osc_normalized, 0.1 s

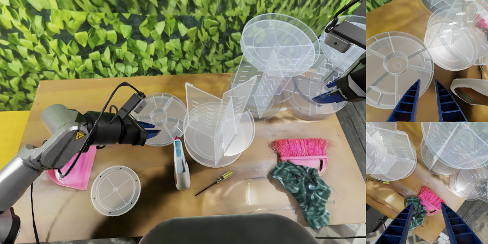R 396 -338 343, 29 12 -95, 61 -79 9, 49. L 434 84 111, 28 -66 -70, -75 -60 27, 27. Camera 128 5 754, 46 -3 -89, -6 -100 0

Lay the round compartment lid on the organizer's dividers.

[0.000, 0.000, 0.000, 0.000, 0.000, 0.000, 0.02, 0.040, 0.017, -0.026, 0.067, -0.006, 0.004, 0.51]
